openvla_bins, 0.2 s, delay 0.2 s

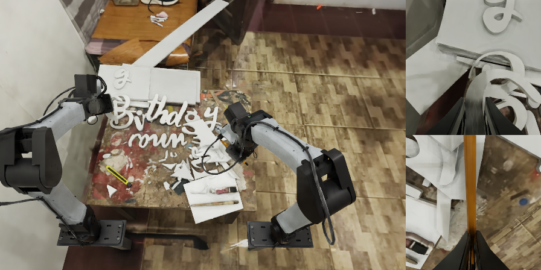R 128 73 879, -3 42 91, 72 -62 31, 7. L -381 -119 956, -9 -16 98, 98 -21 6, 22. Camera 883, 1 -48 -88

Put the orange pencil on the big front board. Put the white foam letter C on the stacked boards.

117 149 115 125 111 91 1 114 98 144 127 132 139 39
